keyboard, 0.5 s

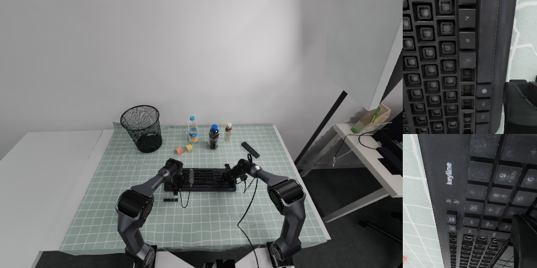R 122 879 431, -42 90 11, 9 17 -98, 0. L -131 860 375, -2 100 -4, -2 -4 -100, 13. Camera 918, 0 74 67, 100 0 0

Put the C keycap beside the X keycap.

L> d1 f31 s30 x13
